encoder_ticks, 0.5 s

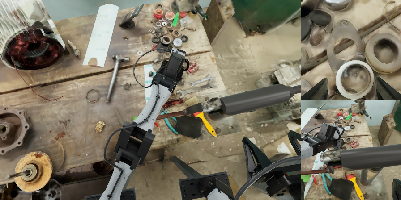R joints -43 58 102 -87 -35 -25, 189 -246 416, 83 0 -55, -2 -100 -3, 98. L joints -35 153 128 -22 -4 -3, 554 -171 15, 60 -33 -73, -49 -87 -1, 53. Camera 235 -4 757, 22 -4 -97, -16 -99 0
1561,2705,3213,1061,1654,1764,98,1653,3788,3505,1794,1999,2011,53

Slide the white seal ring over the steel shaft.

1561,2705,3213,1061,1654,1764,98,1653,3793,3503,1799,2007,2012,52
